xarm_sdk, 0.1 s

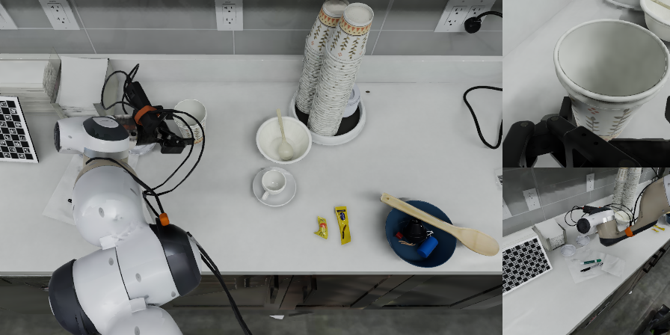R 754 98 75, 42 -74 -53, -87 -50 0, 87. Camera 122 -73 1075, 46 -1 -89, 0 -100 1
arm.set_servo_cartesian([754.4, 98.4, 75.4, 179.8, -58.1, -60.0])
arm.set_gripper_position(847)

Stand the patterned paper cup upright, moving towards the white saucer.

arm.set_servo_cartesian([770.2, 94.2, 69.5, 179.9, -58.0, -59.4])
